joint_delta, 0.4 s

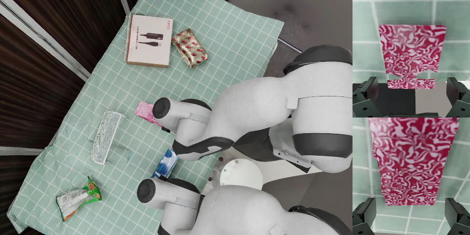R joints 26 17 2 -142 11 133 -36, 300 -57 20, -45 -7 -89, 17 -98 -1, 74. L joints 77 -23 -101 -165 -44 131 -24, 200 190 20, -46 0 -89, 1 -100 0, 74. Camera 328 61 1126, 8 -11 -99, -84 -55 0

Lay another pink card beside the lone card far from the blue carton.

R500499500495500503500499 L498500505500500498499501
